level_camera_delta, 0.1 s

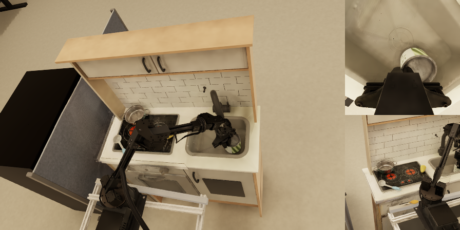R -74 918 493, -1 100 2, 87 0 49, 6. Camera 916, -25 78 57, 95 30 0

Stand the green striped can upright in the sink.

R501506498499500500519
